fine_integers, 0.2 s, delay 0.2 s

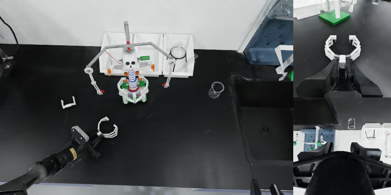R 209 -331 268, 85 -15 -50, 15 99 -4, 33. L 405 210 27, 67 -54 -52, -63 -78 -1, 11. Camera 170 -13 839, 47 2 -88, 4 -100 0
20921,-33110,26765,1416,20904,-1310,3305,40539,20953,2706,23417,-8350,13251,1080

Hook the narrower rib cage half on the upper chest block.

20918,-33119,26777,1411,20896,-1321,3414,40629,20698,3639,23367,-8427,13225,0
